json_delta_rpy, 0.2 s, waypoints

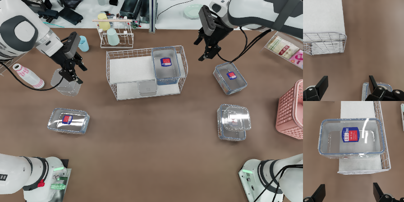R 502 -199 326, -6 41 -91, 99 13 0, 88. L 407 327 268, -18 -37 -91, -98 -1 20, 78. Camera 1 4 909, 40 1 -91, 1 -100 0

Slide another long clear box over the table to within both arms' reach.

{"right": {"position": {"x": 0.8, "y": -0.4, "z": -0.3}, "rotation": {"roll": -0.2, "pitch": 0.1, "yaw": -0.1}}, "left": {"position": {"x": -14.7, "y": 60.4, "z": -19.3}, "rotation": {"roll": -0.5, "pitch": -1.6, "yaw": 0.9}, "grip": 0.81}}
